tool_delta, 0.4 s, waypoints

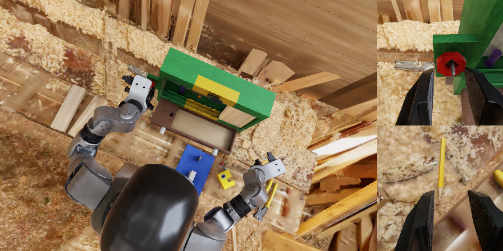R 418 810 41, 58 77 26, 41 0 -91, 32. L -16 679 291, 32 51 80, 93 0 -37, 28. Camera 857, 16 96 23, 99 -16 0

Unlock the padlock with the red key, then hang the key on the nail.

R506488505496501505498 L500500500500500500472
